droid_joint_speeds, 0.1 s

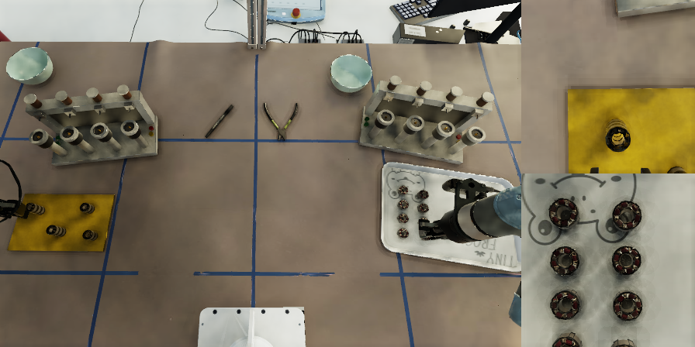R joints 31 -103 113 -60 111 78, 301 -466 44, 0 0 -100, -19 -98 0, 25. L joints -49 -73 -107 -125 -122 -51, 350 604 84, 0 0 -100, -2 -100 0, 39. Camera 186 -21 802, 35 0 -93, 0 -100 0

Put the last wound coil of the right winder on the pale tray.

[-0.01, 0.02, -0.04, 0.03, 0.00, -0.01, 0.95, 0.00, 0.00, 0.00, 0.00, 0.00, 0.00, 0.55]
